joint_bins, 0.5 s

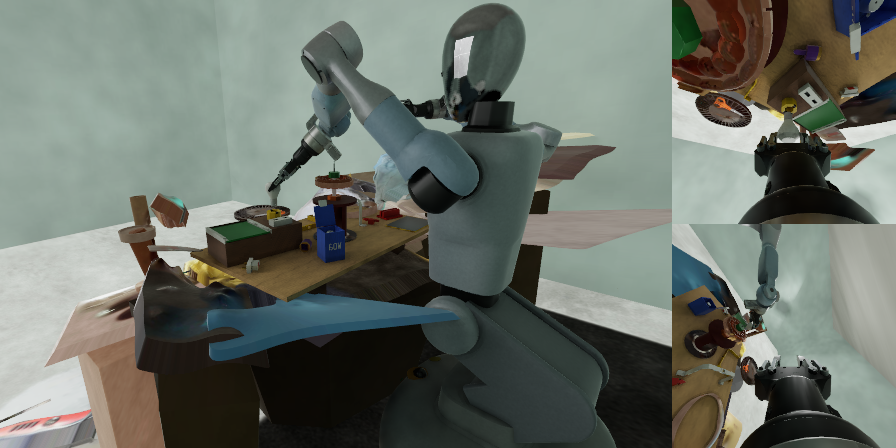R joints -111 -1 105 87 50 34 -53, 511 -331 1036, 57 82 -7, 36 -17 92, 39. L joints -79 -80 103 -89 -7 14 70, 623 132 812, 58 40 -71, -58 81 -1, 51. Camera -327 901 1052, 63 -72 -29, -75 -66 -1

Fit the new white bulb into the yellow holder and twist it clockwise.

128 128 128 128 128 128 128 95 132 130 125 127 133 130 131 20
